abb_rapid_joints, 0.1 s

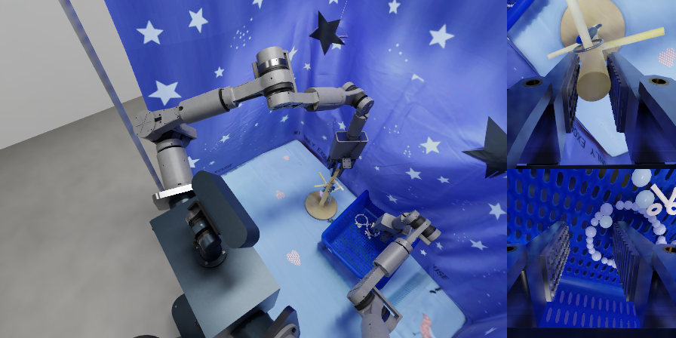R joints -46 110 114 -65 -5 85 159, 607 -125 22, 24 14 -96, -46 89 2, 31. L joints 146 -100 -78 -55 -36 -69 -61, 501 108 268, 0 1 -100, -84 54 1, 19. Camera -81 -212 1117, 32 48 -82, 83 -56 0
T_ROB_R: MoveAbsJ [-46.4,110.4,113.8,-65.1,-5.2,85.3,158.9], vmax, fine, tool0;
T_ROB_R: g_MoveTo 30.5;
T_ROB_L: MoveAbsJ [145.8,-100.1,-78.4,-55.0,-35.9,-68.8,-60.6], vmax, fine, tool0;
T_ROB_L: g_MoveTo 18.6;

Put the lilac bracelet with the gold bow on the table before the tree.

T_ROB_R: MoveAbsJ [-46.4,110.5,113.9,-65.0,-5.3,85.2,158.8], vmax, fine, tool0;
T_ROB_R: g_MoveTo 24.4;
T_ROB_L: g_MoveTo 12.8;
